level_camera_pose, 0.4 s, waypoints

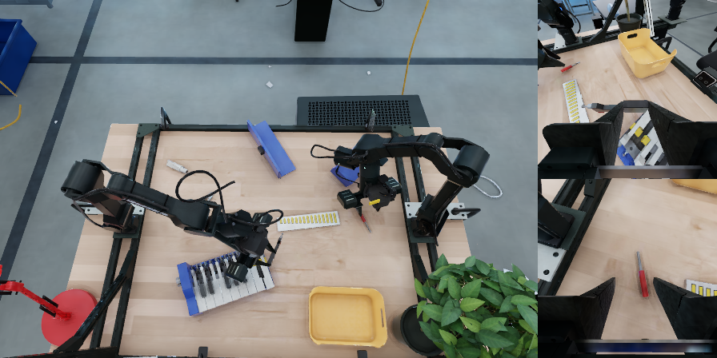R 300 976 340, 15 85 -50, -96 -1 -29, 54. L -14 889 176, 70 64 -31, -41 1 -91, 34. Camera 1013, -1 91 42, 100 2 0
R575744335515585450404499471054 L496722294570564469459501409034

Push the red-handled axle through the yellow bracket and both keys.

R575744335515585450404499471055 L491723289576565503504499400024
